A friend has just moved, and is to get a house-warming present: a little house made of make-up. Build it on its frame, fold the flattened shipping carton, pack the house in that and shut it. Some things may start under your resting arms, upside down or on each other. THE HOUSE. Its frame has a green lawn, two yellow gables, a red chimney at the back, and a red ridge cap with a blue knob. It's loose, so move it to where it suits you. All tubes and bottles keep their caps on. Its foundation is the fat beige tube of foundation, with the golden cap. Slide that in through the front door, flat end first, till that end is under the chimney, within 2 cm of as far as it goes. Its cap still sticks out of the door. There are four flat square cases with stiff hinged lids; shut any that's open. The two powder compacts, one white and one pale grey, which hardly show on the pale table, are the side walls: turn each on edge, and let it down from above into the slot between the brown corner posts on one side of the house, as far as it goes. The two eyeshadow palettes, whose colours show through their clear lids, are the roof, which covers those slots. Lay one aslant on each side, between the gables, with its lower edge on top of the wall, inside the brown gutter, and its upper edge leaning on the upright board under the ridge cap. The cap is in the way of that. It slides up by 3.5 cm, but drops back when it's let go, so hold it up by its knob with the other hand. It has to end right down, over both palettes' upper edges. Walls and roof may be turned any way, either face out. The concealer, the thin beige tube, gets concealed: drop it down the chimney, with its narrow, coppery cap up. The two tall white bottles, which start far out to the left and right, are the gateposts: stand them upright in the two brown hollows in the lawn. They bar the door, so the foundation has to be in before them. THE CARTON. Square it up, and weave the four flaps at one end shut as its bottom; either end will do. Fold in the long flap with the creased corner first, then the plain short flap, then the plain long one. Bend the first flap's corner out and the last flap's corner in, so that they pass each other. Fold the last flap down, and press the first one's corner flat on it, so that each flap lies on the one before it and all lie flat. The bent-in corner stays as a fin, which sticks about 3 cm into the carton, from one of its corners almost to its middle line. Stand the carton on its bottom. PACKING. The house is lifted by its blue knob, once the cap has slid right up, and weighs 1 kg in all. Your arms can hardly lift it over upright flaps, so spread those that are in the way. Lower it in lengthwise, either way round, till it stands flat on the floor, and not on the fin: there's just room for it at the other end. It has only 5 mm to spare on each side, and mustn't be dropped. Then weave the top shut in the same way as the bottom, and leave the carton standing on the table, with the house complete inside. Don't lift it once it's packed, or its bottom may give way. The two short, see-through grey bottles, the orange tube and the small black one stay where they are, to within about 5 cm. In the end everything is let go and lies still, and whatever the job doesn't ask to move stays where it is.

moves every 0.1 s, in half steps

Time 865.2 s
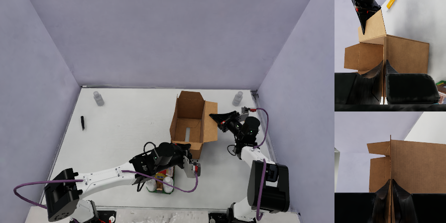C556 R544694381449510585518598499003 L517691337584533542498581441003

R519508515504508518498 L500504513513494505498
R518506513502508508498 L501504511511494504498
R518506513502508504498 L501504511509496505498
R518508513501508502498 L501506511509496505498
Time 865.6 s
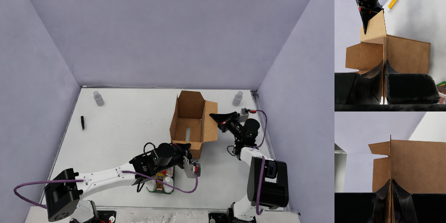C556 R544693382448507585513599500003 L517691337585532543499582443003

R515510513501508502498 L499506512508496507498
R515510513501508502498 L498508510508496507498
R515510513501508502498 L498508510508496507498
R515510513500508500498 L498508510508496507498
R515512513500508500498 L498508510508496507498
R515512513500508500498 L498508510508496507498
